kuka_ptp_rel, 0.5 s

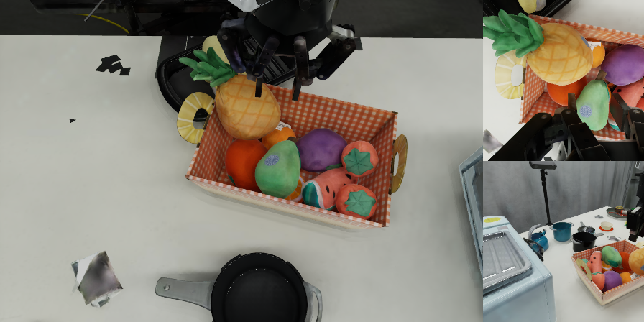R joints 1 11 15 -130 -9 141 29, 516 149 193, 1 -3 -100, 10 99 -3, 40. Camera 797 104 555, -45 0 -89, 1 100 0

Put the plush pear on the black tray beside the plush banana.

PTP_REL {A1 -2.93, A2 5.67, A3 0.51, A4 5.35, A5 5.97, A6 0.67, A7 0.74}
GRIP(75.9)
